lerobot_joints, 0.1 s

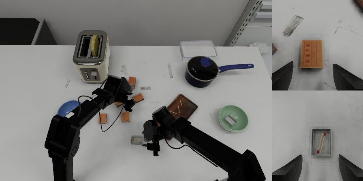R joints 40 96 61 -34 -28 -43, 228 -19 37, 0 58 -81, 100 -2 -1, 54. L joints -24 115 83 -19 25 31, 438 39 41, 32 -62 -72, -89 -46 1, 56. Camera -14 23 902, 50 0 -87, 0 -100 1
{"right_j1.pos": 39.9, "right_j2.pos": 95.8, "right_j3.pos": 60.9, "right_j4.pos": -34.0, "right_j5.pos": -27.9, "right_j6.pos": -43.2, "right_grip.pos": 62, "left_j1.pos": -23.9, "left_j2.pos": 114.7, "left_j3.pos": 83.2, "left_j4.pos": -19.1, "left_j5.pos": 25.0, "left_j6.pos": 31.4, "left_grip.pos": 64}

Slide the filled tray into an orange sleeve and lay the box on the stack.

{"right_j1.pos": 39.9, "right_j2.pos": 95.8, "right_j3.pos": 60.9, "right_j4.pos": -34.0, "right_j5.pos": -27.9, "right_j6.pos": -43.2, "right_grip.pos": 62, "left_j1.pos": -23.9, "left_j2.pos": 115.0, "left_j3.pos": 83.3, "left_j4.pos": -19.4, "left_j5.pos": 25.0, "left_j6.pos": 31.3, "left_grip.pos": 65}
